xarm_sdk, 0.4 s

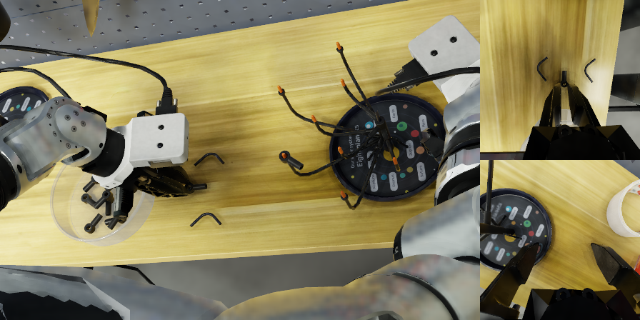R 333 -162 16, 43 24 -87, 59 -80 7, 82. L 252 144 13, 5 -37 -93, -99 -17 1, 10. Camera -15 -215 697, 37 37 -85, 15 -93 -33
right.set_servo_cartesian([332.9, -162.3, 16.4, 175.4, -28.9, 38.6])
right.set_gripper_position(850)
left.set_servo_cartesian([251.7, 143.9, 12.8, 179.2, -22.0, -80.1])
left.set_gripper_position(100)

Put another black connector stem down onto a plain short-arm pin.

right.set_servo_cartesian([329.4, -163.8, 13.6, 175.6, -27.9, 38.1])
left.set_servo_cartesian([251.5, 143.3, 34.3, 179.0, -22.0, -80.2])
left.set_gripper_position(41)
